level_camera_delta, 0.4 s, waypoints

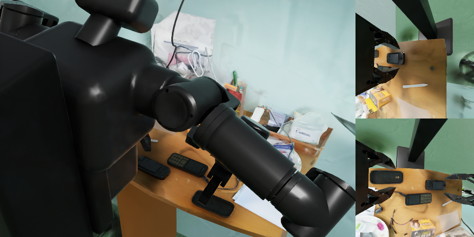R 84 997 820, -27 95 15, 49 0 87, 67. L -116 1005 975, 38 90 -23, 53 -1 85, 69. Camera 1035, 0 65 76, 100 0 0

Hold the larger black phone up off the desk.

R451489544501499505480 L500510500500500500501
